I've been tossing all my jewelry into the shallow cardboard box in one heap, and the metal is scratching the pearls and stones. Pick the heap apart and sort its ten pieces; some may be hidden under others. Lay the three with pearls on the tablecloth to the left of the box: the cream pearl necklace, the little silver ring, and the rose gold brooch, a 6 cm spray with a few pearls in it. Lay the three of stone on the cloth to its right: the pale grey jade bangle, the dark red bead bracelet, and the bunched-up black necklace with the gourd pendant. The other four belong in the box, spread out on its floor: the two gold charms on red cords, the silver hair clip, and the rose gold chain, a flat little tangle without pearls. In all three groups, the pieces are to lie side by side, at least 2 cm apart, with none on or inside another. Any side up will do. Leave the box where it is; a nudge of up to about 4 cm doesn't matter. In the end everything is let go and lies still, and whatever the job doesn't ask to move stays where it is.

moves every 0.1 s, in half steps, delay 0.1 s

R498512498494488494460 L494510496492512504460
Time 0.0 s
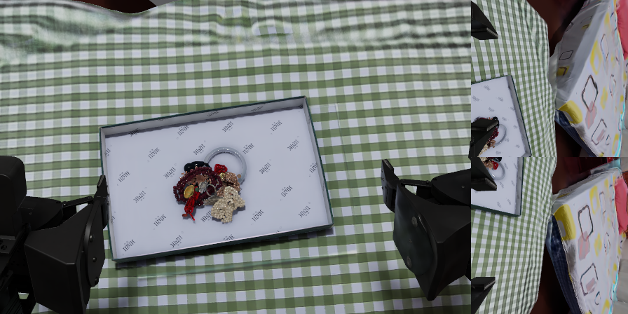C572 R554671306481557580598502522105e579665192 L444672299505558581600503491105e432666187

R494524494485476489460 L488522495484524509460
R498526496483470485460 L476526497483528511460
R496522500485470485471e582484564 L478526497481528511471
R498524500485470485484 L478526495481528511485e396452532
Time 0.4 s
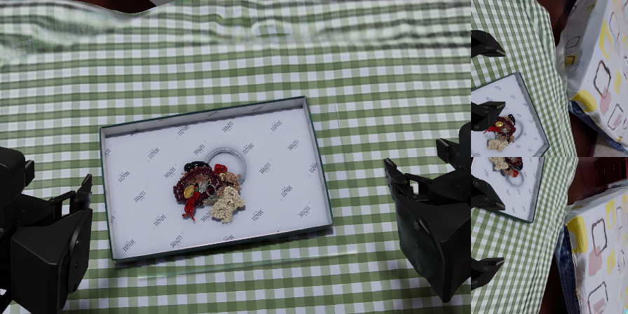C572 R552676304473566569593499538062e588664200 L442677298516567573596506474062e420663191

R502526502485470483492 L480526495483528511492e391438528
R498526498485470483500 L472528496483528513500
R496526498483470485500 L480528495481530511500
R500526500483470485500 L482528495481530511500
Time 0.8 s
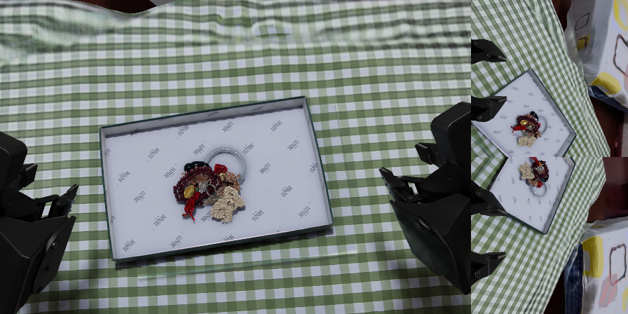C572 R551682303466577555582495557051e604658212 L439682296524577559588508453051e400651197

R502526502485470483500 L482528495481528511500
R496526498485470485500 L482530493481528511500
R496528496483468485500 L482528493481530511500e438402546
R498516500489480491500e535450550 L486518497488518507500e460430530
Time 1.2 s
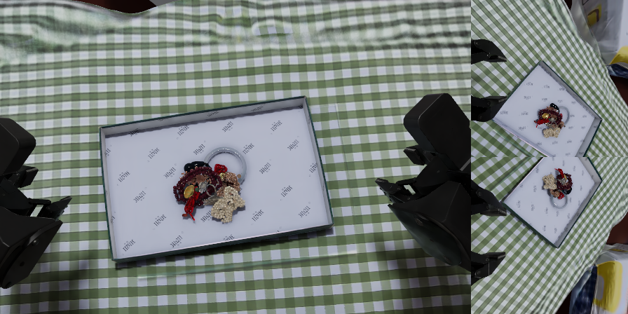C572 R550687302464586537567496574051e615648225 L436687295529586542575506434051e387636205

R500512502493484490500 L486518497490514507500
R498516500491482490500 L492520492488518507500
R498516498489482491500 L486518497488516507500
R500508500496490494500e516462533 L494510498492510504500
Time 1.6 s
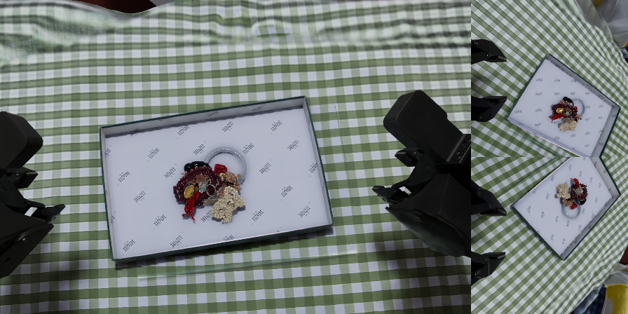C572 R550691301466590526557497582051e620639234 L433691294530590531566504425051e381625211

R500506502498492494500e516462529 L494508498494508504500
R504510502494490492500 L494510496494510504500
R500510502494488494500 L492512498494510504500
R498508502496488494500 L492510498492512504500
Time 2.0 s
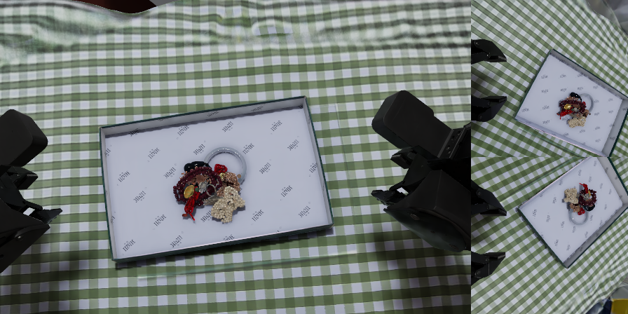C572 R549693301468592520550499586051e622633240 L432692293529592525560502420051e380623214

R500510500494488494500 L492510498492512504500
R500506500496492496500e503474524 L494508500496506502500
Re505480514 L498504500
R502500504
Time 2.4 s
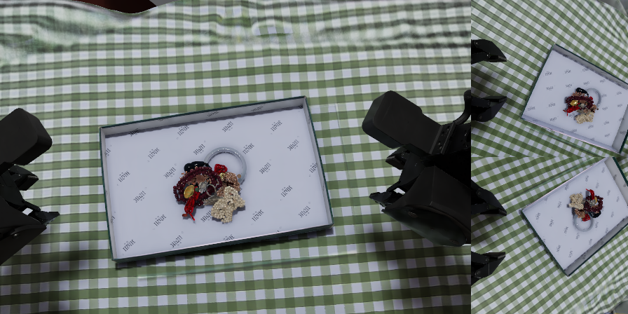C572 R549694300469594515545501589051e623630244 L431694293529594519555500417051e380622216

hold
hold
hold
hold
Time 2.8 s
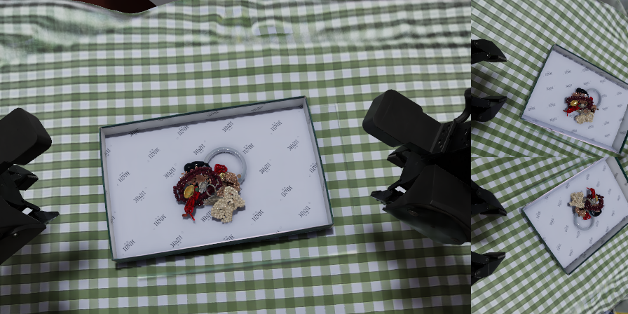C572 R549694301469594515545500589051e623629245 L431694293529594519556500417051e380622217

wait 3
L524506505496514506479
L547510511495528512479
L567512512495536512485
L565512512495536512500
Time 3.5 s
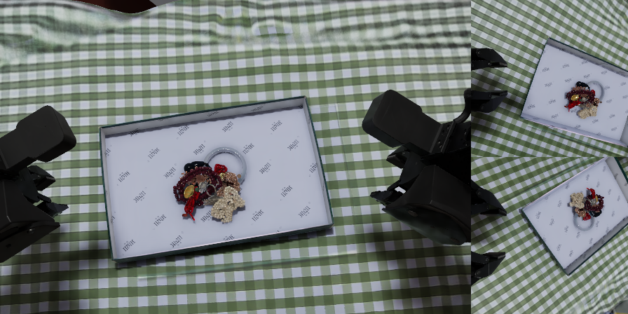C572 R549694301469594515545500589051e623629245 L436695295525596514545501411032e383625223

L563514513493534512500
L563514515495534512500
L563514517498536508500
L565514514498538502500
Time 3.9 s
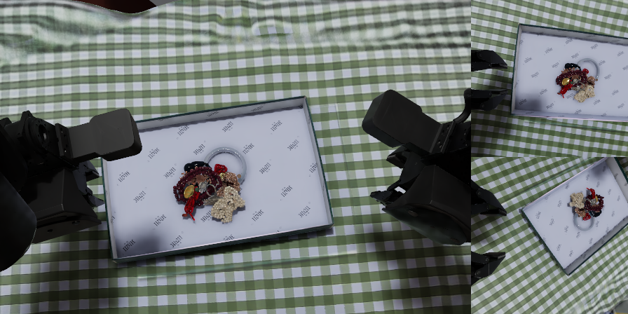C572 R549694301469594515545500589051e623629245 L449697298520598504521500402030e389628237

L563514515500536500500
L563514517500536500500
L563514517500536502500
L563514519500536502500
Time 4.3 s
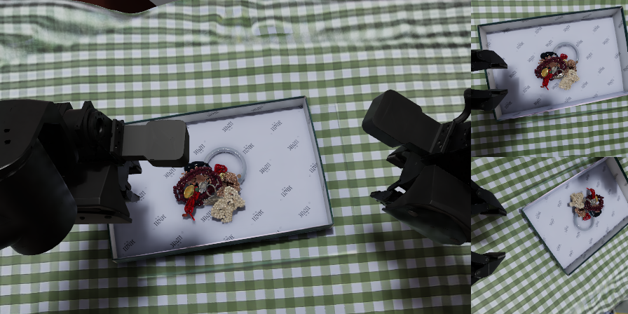C572 R549694301469594515545500589051e623629245 L462700301520598499495500400030e395628246

L559512515500534504500
L549510513502528504500
L541508512502522502500
L522506507500512502500
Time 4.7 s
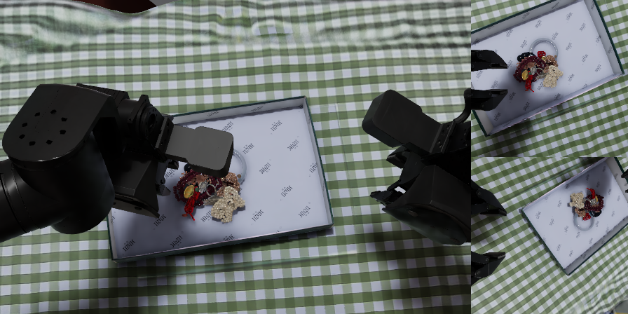C572 R549694301469594515545500589051e623629245 L473702303517598495473500404030e402629254

L518504507500510502500
L520504505500512502500
L522504505500512500500
L516504505500510500500
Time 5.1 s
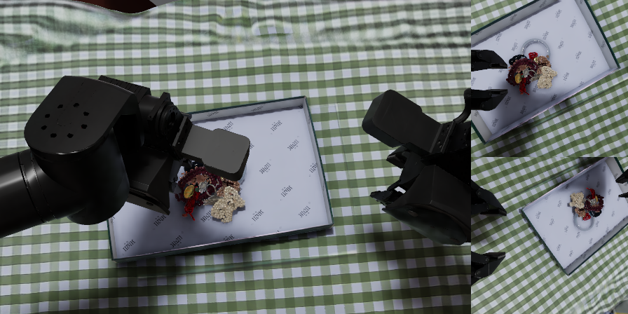C572 R549694301469594515545500589051e623629245 L477703304516599493465499406030e405629257

L514502505502508502500
L514502503502506502500
L516502501500506500500
L514502503500506500500
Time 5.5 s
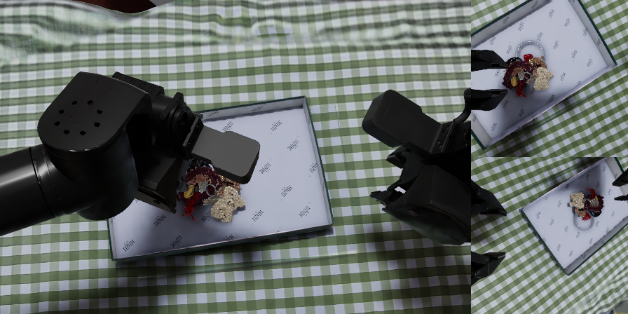C572 R549694301469594515545500589051e623629245 L479704305515599493460500408030e407629259

L512502503500506500500
L508500502
hold
hold
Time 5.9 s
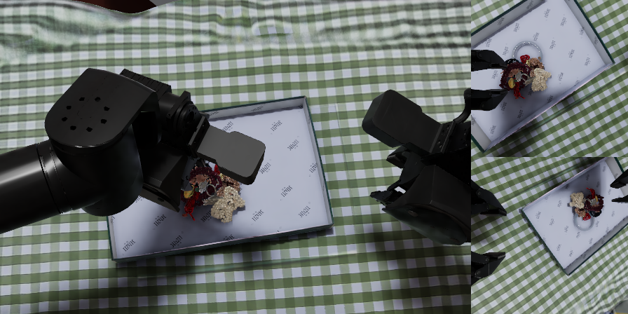C572 R549694301469594515545500589051e623629245 L481704306514599492458499409030e409629260

hold
hold
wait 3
L506504498504516504491
L512510495506532506491
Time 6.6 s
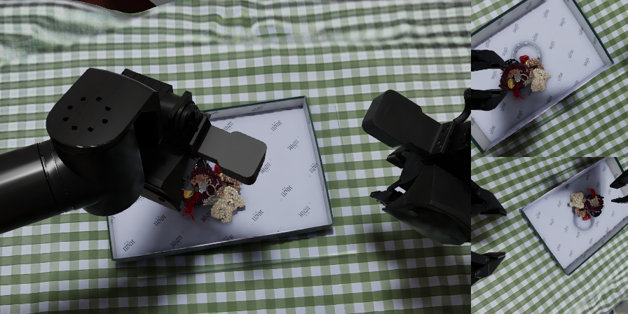C572 R549694301469594515545500589051e623629245 L481704306514599493455500410029e409629260

L515512489504538506494
L512512491504538506500
L512512493506538506500
L512512491506536508500
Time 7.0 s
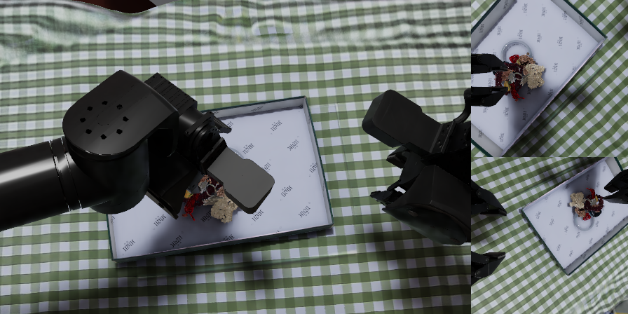C572 R549694301469594515545500589051e623629245 L485706304509599494434501425022e411627263

L514512491506538508500
L514512491506538506500
L510516493506536506500
L510518493506536506500
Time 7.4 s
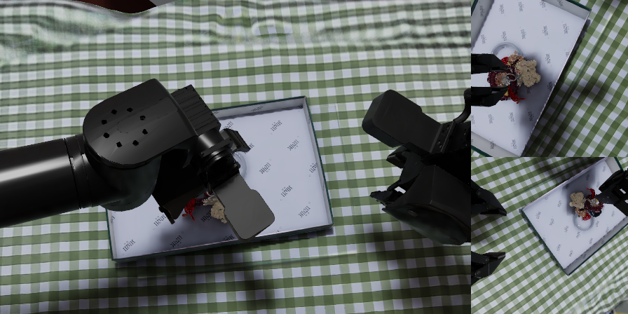C572 R549694301469594515545500589051e623629245 L487708303503600498416501446022e414626265

L506526496504520504500
L502530500
L500532498
L500526496
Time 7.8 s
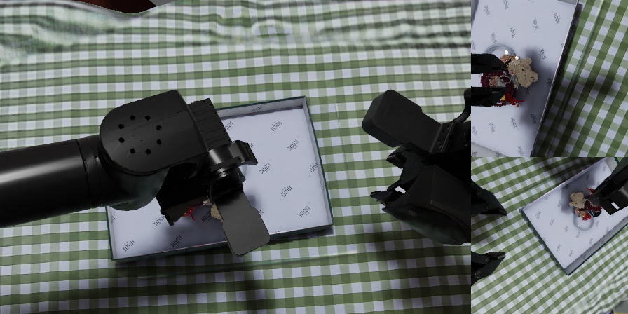C572 R549694301469594515545500589051e623629245 L489713302501600500410501456022e416627266

L500518496
L502514498
L502514498
L500514498
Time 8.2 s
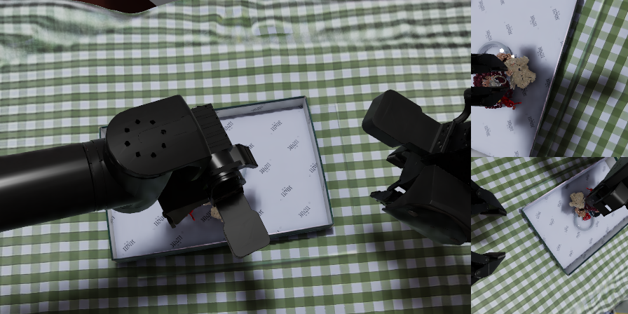C572 R549694301469594515545500589051e623629245 L489716302500600500410501456022e417628266

L500514498
L500514498
L498514498
L494512496
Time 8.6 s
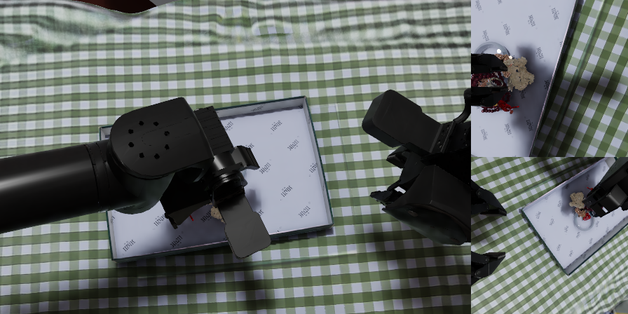C572 R549694301469594515545500589051e623629245 L489718302501600500410501457022e418629266

L494510496
L498504498
hold
hold
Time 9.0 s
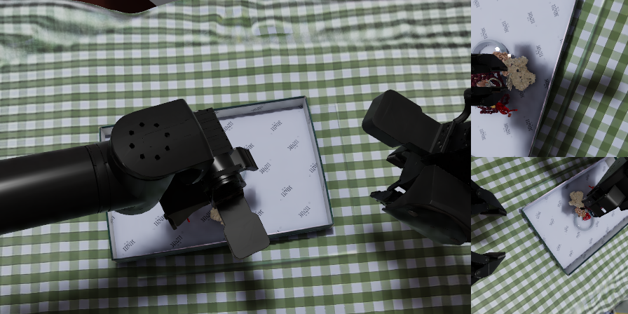C572 R549694301469594515545500589051e623629245 L489719302501600500410501456022e418629266

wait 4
L498500498500500502478
L498500498500500502478
L500490500500500502487
L502482502
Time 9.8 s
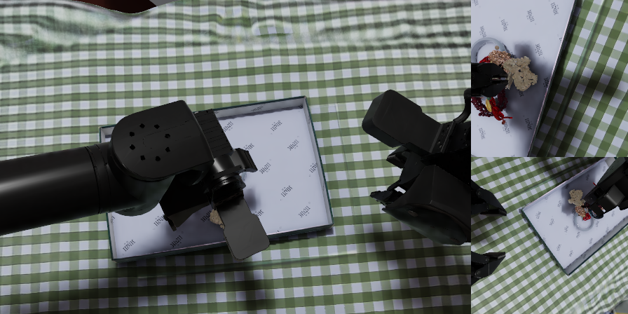C572 R549694301469594515545500589051e623629245 L488719302500600500410500456003e418629266

L502462502
L502448502
L488442509
L473442512498500498499
